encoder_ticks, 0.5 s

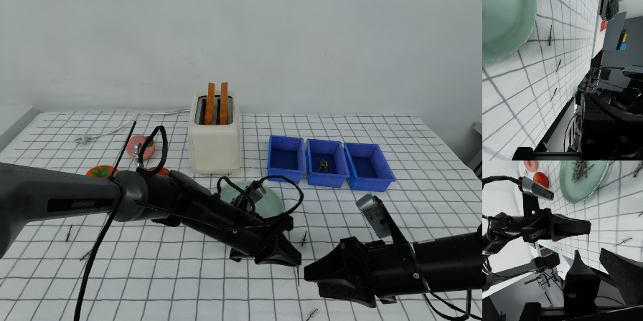R joints 14 70 -26 72 49 -23, 178 -88 134, 14 78 -61, -12 -60 -79, 37. L joints -34 106 -56 -82 51 35, 224 -59 110, -16 -83 -53, -8 -52 85, 2. Camera 18 37 513, 74 -2 -67, -2 -100 2
2212,2848,1753,2868,2607,1790,37,1663,3251,1412,1120,2632,2445,2

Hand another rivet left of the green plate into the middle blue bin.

2258,2895,1762,2941,2560,1729,27,1664,3252,1412,1119,2638,2446,0
